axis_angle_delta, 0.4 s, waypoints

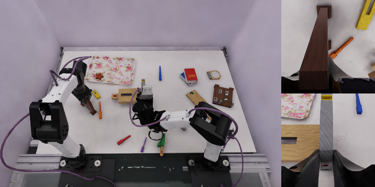R 316 1 100, 97 4 -25, 4 -100 0, 18. L 298 306 96, 18 20 -96, 75 -67 0, 14. Camera -189 24 952, 53 -1 -85, 0 -100 0

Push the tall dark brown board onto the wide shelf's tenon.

right position: 0.0 0.0 0.0; gripper: 0.6
left position: -0.7 -0.2 3.6; rotation: -0.01 0.61 -0.80 4.1; gripper: 0.0
